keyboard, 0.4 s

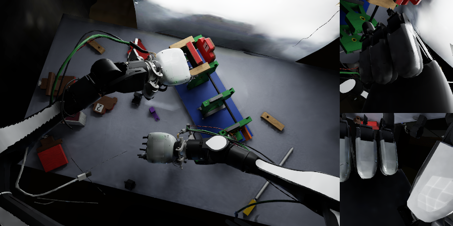R -29 940 88, -19 84 -50, 97 10 -20, 77, tips 40 123 73, 45 19 81, 26 78 11, 41 75 -2, 54 74 -18. L -9 777 276, 13 90 -43, 91 6 41, 86, tips 34 -126 79, 36 -13 82, 23 -72 15, 36 -75 1, 52 -72 -12. Camera 985, 0 97 24, 100 0 0

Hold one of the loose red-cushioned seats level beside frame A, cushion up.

R> a42 r3 w21 i5 q4 j1 z10 thumb -1 2 0 index 0 -2 0 L> z6
